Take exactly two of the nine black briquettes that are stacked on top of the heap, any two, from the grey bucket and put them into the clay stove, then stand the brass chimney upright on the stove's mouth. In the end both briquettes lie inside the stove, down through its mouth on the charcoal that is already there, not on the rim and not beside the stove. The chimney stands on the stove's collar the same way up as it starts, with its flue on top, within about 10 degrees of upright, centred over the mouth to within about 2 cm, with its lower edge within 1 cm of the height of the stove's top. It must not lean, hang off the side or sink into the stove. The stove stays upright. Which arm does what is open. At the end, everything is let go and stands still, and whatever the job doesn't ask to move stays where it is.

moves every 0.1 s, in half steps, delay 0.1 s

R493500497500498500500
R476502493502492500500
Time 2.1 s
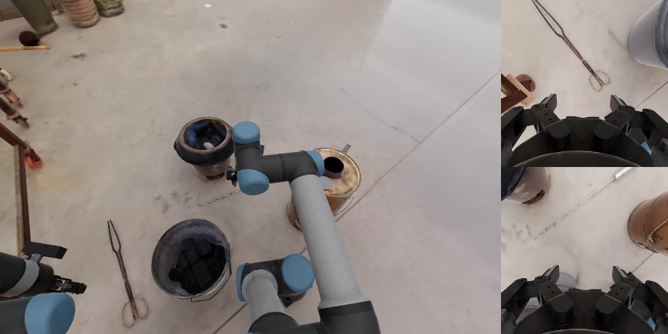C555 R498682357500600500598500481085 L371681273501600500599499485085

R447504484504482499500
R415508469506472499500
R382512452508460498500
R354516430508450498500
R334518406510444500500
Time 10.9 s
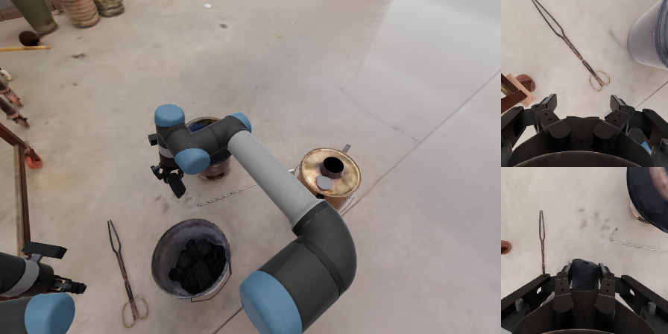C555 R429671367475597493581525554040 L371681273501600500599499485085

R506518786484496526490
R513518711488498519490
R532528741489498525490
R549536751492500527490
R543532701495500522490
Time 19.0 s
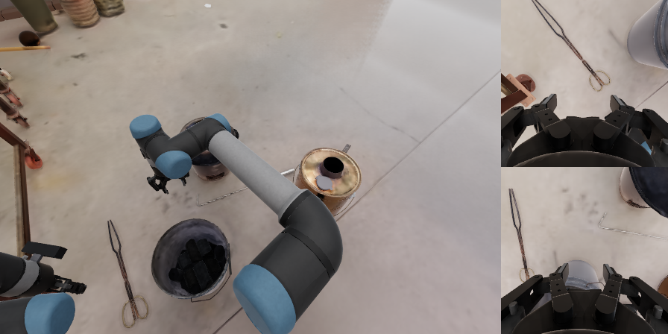C555 R433679347504600495584499554056 L371681273501600500599499485085

R574544290521500477500
R591548294524500478500
R593546326523500482500
R582540361520500487500
R560530404515500492500
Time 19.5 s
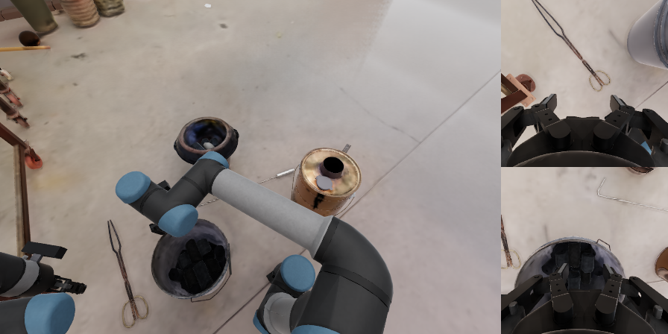C555 R444685318515599506583485553056 L371681273501600500599499485085

R538518444509500496500
R520510471505500497500
R509506488
R503502495
hold
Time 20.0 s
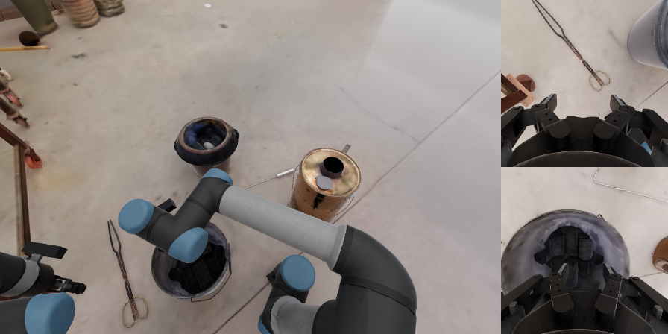C555 R450688308518598510583480552056 L371681273501600500599499485085

hold
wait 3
R499516504
R503558512
R509608520
R521652526
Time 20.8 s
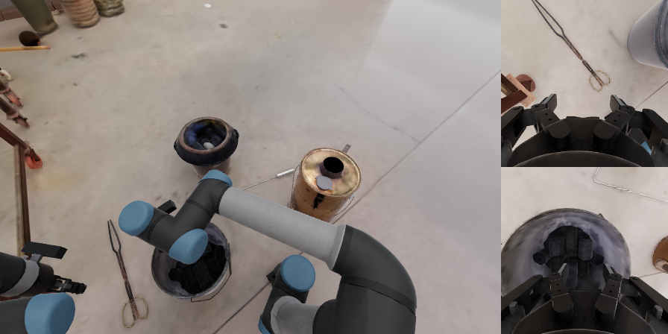C555 R450692309518598511583479552056 L371681273501600500599499485085

R531668526
R532650521
R526608514
R519566510
R512536505
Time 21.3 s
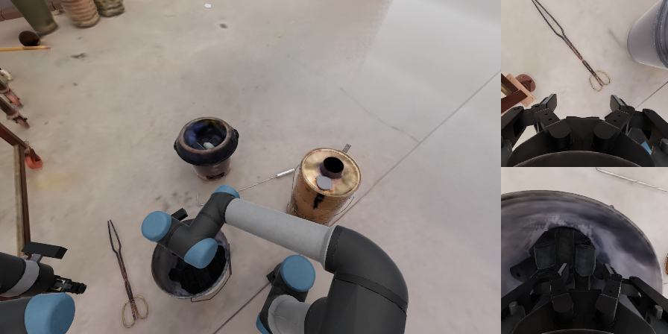C555 R454713311518598511583479552056 L371681273501600500599499485085

R505518505
R503508503
R501504504
hold
hold
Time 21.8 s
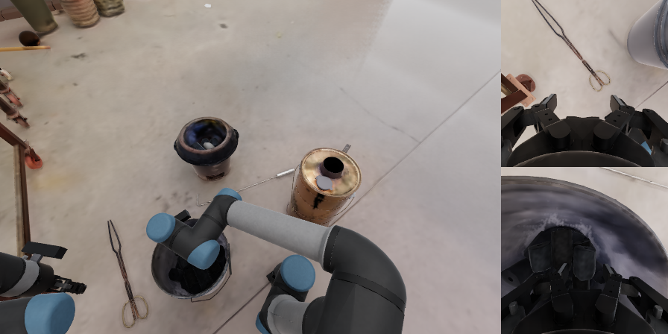C555 R455715312518598511583479552056 L371681273501600500599499485085

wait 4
R502510500
R504522501
R506534501
R507542503500502500500
R507546503
R507546503
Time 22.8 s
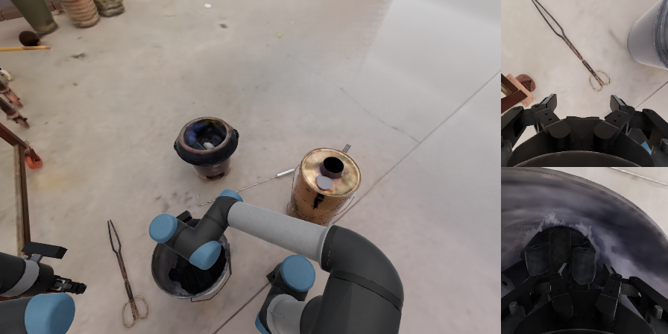C555 R455719312518598511583479552056 L371681273501600500599499485085

R507538503500502500460
R505530503500502500460
R504520501500502500460
R502512501
R502486500500502500460
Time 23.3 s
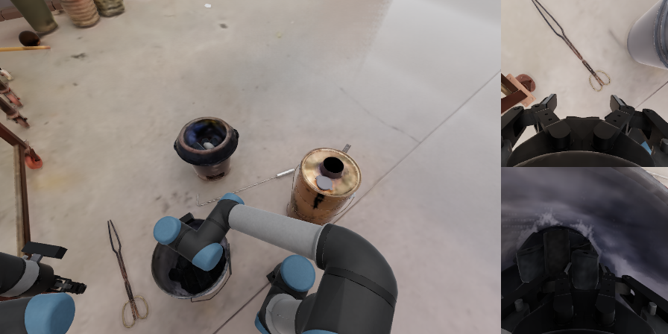C555 R456723313518598511583479551039 L371681273501600500599499485085

R503458497500500500461
R503414497500500500461
R500374498500500502461
R499342496
R497320495
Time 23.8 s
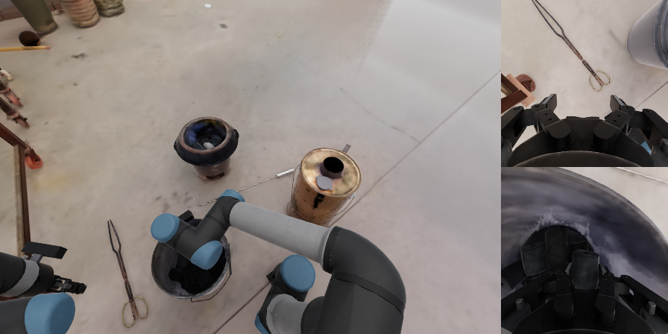C555 R457713312519598510583479551039 L371681273501600500599499485085

R497356495
R496352507500504502490
R496348519502506500490
R496352552502514500490
R496354581502520500490
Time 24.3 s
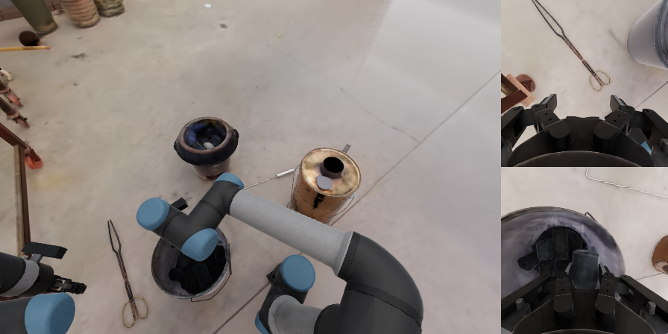C555 R456691314519598510584479550039 L371681273501600500599499485085

R496380589502522500490
R498404587502520500490
R498434562502514500490
R499458541500508500490
R499476523
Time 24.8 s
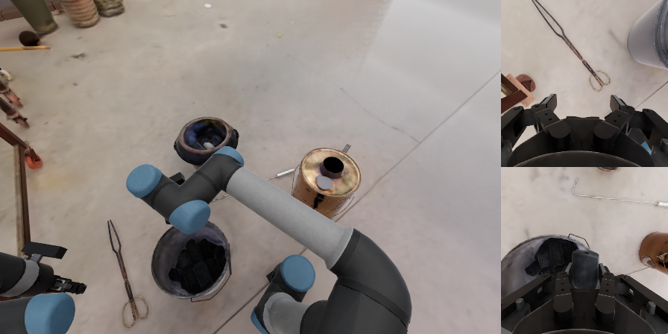C555 R456676325520598509588478541039 L371681273501600500599499485085

R499486513
R497492507
R499494502
R498494500
R498496500
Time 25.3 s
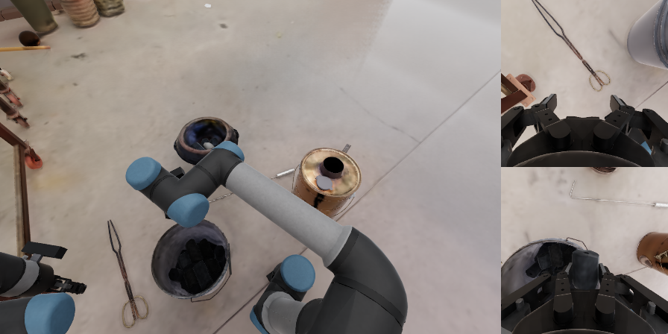C555 R456675327520598508589478541039 L371681273501600500599499485085

hold
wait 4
R496498509502502500490
R482488537502504500490
R462476583502510500490
R443464641501514498490
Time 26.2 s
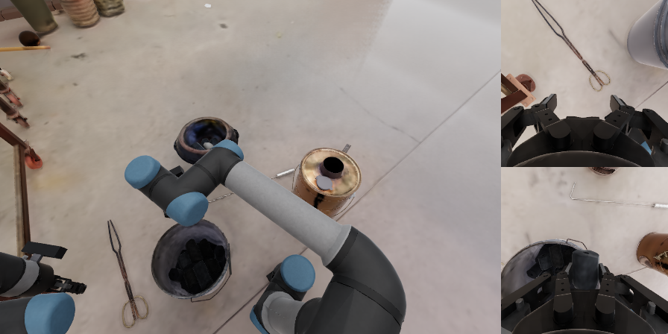C555 R455673329520598509589478540039 L371681273501600500599499485085

R428456702501520498490
R423458758501524498490
R442468715501520498490
R450478750501522498490
R464492782501524498490
